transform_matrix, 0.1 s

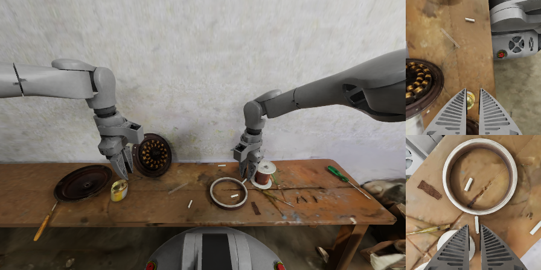R 433 -155 39, 0 0 -100, 73 69 0, 23. L 322 323 169, 0 0 -100, -99 10 0, 27. Base. Camera -125 27 595, 86 2 -51, 1 -100 -2
right matrix: -0.687 0.727 -0.001 0.433 0.727 0.687 -0.002 -0.155 -0.001 -0.002 -1.000 0.039; gripper: 0.023
left matrix: -0.103 -0.995 0.000 0.322 -0.995 0.103 0.004 0.323 -0.004 0.000 -1.000 0.169; gripper: 0.027
base: 0.000 0.000 0.000

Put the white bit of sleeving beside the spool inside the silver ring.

right matrix: -0.710 0.704 0.002 0.434 0.704 0.710 -0.004 -0.151 -0.004 -0.001 -1.000 0.041; gripper: 0.025
left gripper: 0.028
base: 0.000 0.000 0.001
